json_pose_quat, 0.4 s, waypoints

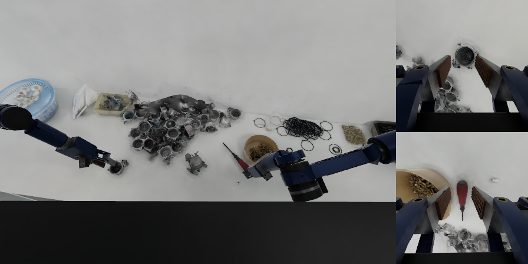R 293 -215 61, 28 -1 -96, -57 80 -17, 36. L 306 359 73, 0 -34 -94, 0 94 -34, 42. Base. Head 0 58. Camera 24 3 778, 52 0 -85, 0 -100 0
{"right": {"position": [0.293, -0.215, 0.061], "rotation": [0.132, -0.310, 0.940, -0.047], "gripper": 0.036}, "left": {"position": [0.306, 0.359, 0.073], "rotation": [0.000, 0.002, 0.985, -0.174], "gripper": 0.042}, "base": [0.000, 0.000, 0.000], "head": [0.000, 1.012]}

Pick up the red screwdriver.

{"right": {"position": [0.291, -0.213, 0.057], "rotation": [0.137, -0.308, 0.940, -0.059], "gripper": 0.035}, "left": {"position": [0.306, 0.359, 0.072], "rotation": [0.000, 0.002, 0.985, -0.175], "gripper": 0.044}}
